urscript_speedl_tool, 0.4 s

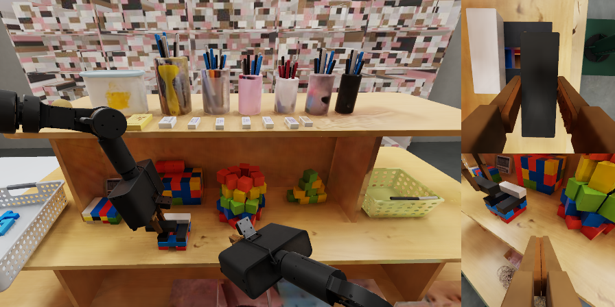R 5 387 343, -50 47 73, 82 0 57, 0. L -179 402 406, 27 96 0, 0 0 -100, 23. Base. Camera 482, 0 45 89, 100 1 0

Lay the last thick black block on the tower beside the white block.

speedl(in_tool([0.000, 0.000, 0.000, 0.00, 0.00, 0.00]), a=5) # right
rq_move(255) # right
speedl(in_tool([0.021, 0.001, 0.013, 0.01, 0.00, 0.00]), a=5) # left
rq_move(191) # left
set_base([0.000, 0.000, 0.000])
